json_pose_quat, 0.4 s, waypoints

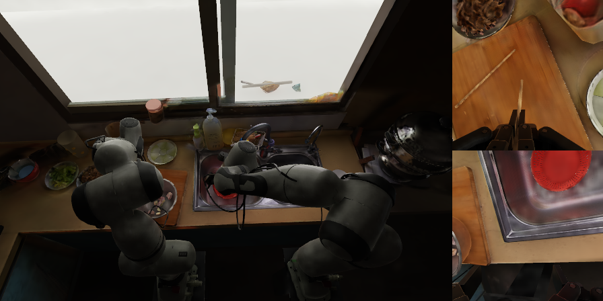R 314 102 196, -6 35 -94, -22 -92 -33, 88. L 470 535 161, -5 28 -96, 86 -48 -18, 5. Camera -137 50 1235, 54 0 -84, -3 -100 -2
{"right": {"position": [0.314, 0.102, 0.196], "rotation": [0.173, -0.978, 0.105, 0.049], "gripper": 0.088}, "left": {"position": [0.470, 0.535, 0.161], "rotation": [0.134, -0.859, -0.491, -0.047], "gripper": 0.005}}

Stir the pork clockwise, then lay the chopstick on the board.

{"right": {"position": [0.317, -0.009, 0.230], "rotation": [0.143, -0.986, 0.087, 0.000]}, "left": {"position": [0.528, 0.606, 0.136], "rotation": [0.260, -0.766, -0.539, -0.234], "gripper": 0.000}}
